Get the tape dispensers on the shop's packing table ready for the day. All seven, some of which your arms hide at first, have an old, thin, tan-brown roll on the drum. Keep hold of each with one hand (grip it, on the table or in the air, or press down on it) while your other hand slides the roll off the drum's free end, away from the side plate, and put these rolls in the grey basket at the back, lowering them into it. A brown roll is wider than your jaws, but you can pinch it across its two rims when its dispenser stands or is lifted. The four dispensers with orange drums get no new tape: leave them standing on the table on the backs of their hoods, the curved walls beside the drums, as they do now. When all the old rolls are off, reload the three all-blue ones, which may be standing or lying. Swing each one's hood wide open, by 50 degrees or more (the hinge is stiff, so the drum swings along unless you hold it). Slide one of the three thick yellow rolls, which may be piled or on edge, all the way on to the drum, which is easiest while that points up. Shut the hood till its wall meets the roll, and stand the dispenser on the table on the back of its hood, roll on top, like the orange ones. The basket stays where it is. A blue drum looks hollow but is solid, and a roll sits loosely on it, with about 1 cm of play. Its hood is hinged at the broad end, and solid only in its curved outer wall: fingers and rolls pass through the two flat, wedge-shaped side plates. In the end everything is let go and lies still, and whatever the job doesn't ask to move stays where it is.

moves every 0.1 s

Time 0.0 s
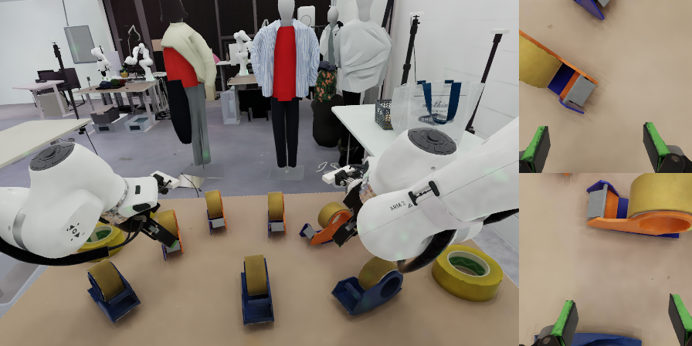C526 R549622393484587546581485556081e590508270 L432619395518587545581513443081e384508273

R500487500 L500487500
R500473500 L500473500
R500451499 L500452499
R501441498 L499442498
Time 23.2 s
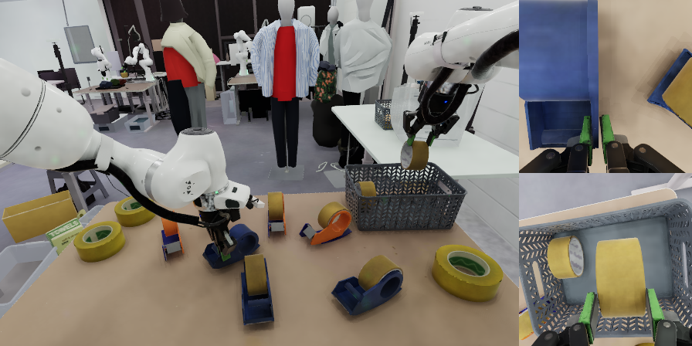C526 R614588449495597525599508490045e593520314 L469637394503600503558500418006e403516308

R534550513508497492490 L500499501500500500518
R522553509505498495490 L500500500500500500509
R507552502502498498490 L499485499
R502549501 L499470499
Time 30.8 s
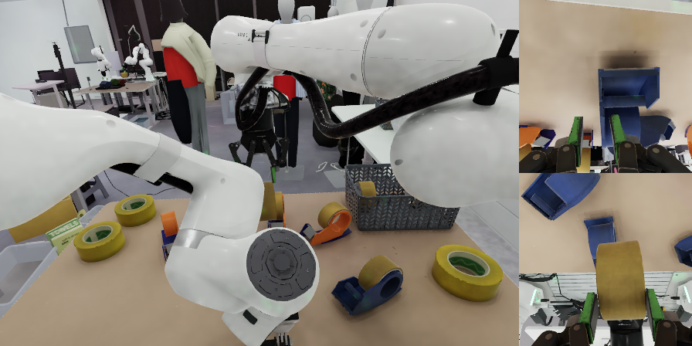C526 R501585399503594466600499507045e561534324 L501627354497582557400500496024e406511288

R560500535507501499490 L524486494494521500500
R559502536507502500490 L532494499494529499500
R559502536507502500490 L537501499496533498500
R560501536507501500490 L539502499498534497500
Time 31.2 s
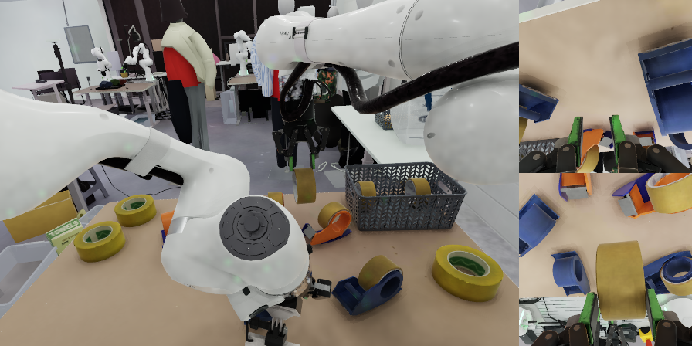C526 R526585414502597475600499504045e570529323 L515624352521585548407502538024e406511289

R558501536507501500490 L541502499501535496500
R558501536507501500490 L541502501503535495500
R560500536507501500490 L541502501506534494500
R559500537507502500490 L541501500508533493500
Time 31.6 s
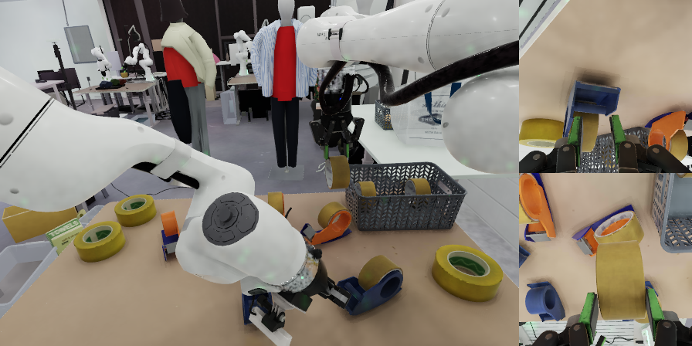C526 R551585429501599485600499501045e577528324 L532624351549580535438503579024e410515299

R558501537507502500490 L533500500508525494500
R558502538507501500490 L524500502507517495500
R558503538507501500490 L512499501504508497500
R558504537507502500490 L505498500
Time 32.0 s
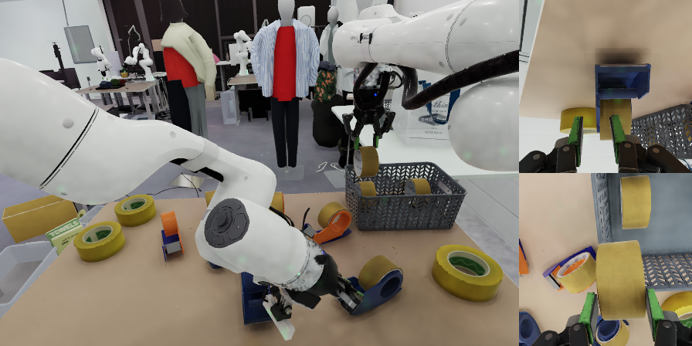C526 R576586444501600496600499499045e584532329 L540624351561574529457500590024e415520307

R553518535506502500490
R549531533505501500490
R533547524504500500490
R522552516503500501490
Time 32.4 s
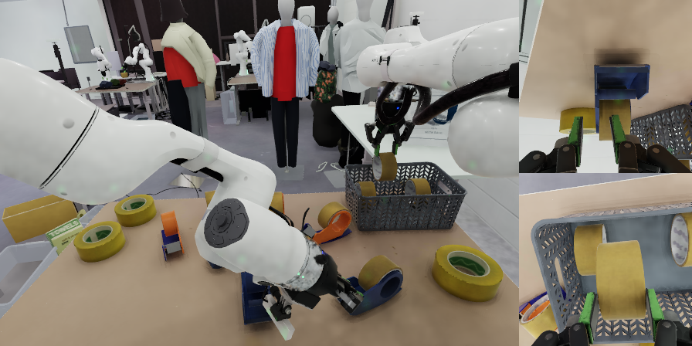C526 R594600456500600502600500497045e589537335 L540624351561574529457500590024e415520307

R508553505
R503551502
R499538501
R499526501
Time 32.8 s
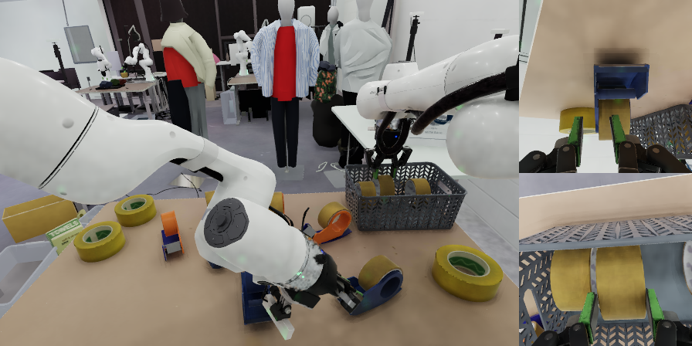C526 R595619457500600503600500497045e589538336 L540624351561574529457500590024e415519307

R500509500501500500514
R500502500501500500513
R500499499500500500513
R500499499500500500508
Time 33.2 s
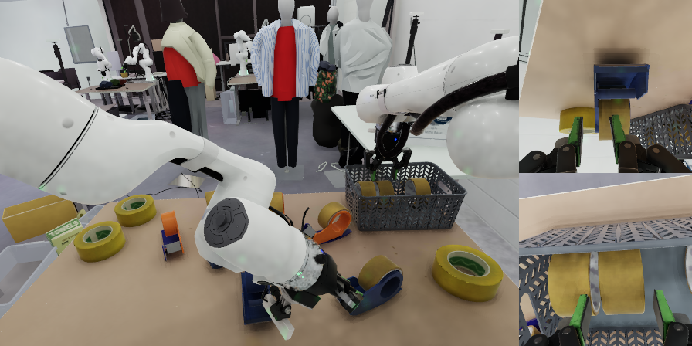C526 R595620457500600503600500497058e589538335 L540624351561574529457500590024e415519307

R500485499
R500470500
R499449493499502500500
R498442487498504501500
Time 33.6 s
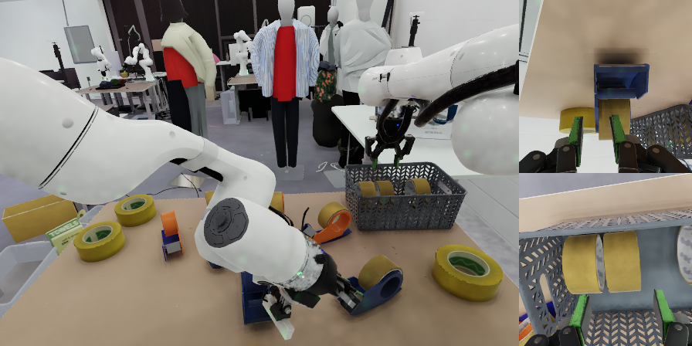C526 R595606455499600503600501495058e589535332 L540624351561574529457500590024e415519307

R490465464496513505500
R484490444494521508500
R482510431493523508505
R481507434494522508505
